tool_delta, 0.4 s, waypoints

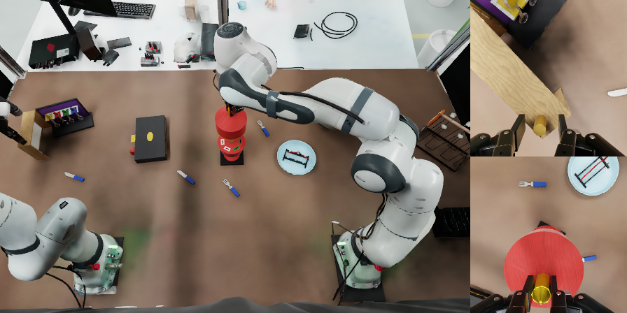R -16 836 593, 0 100 0, 50 0 -86, 23. L -934 1035 582, 0 100 0, 86 -1 -51, 43. Camera 1208, 0 90 44, 100 0 0

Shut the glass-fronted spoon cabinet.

R500500500500500500477 L500500500500500500457
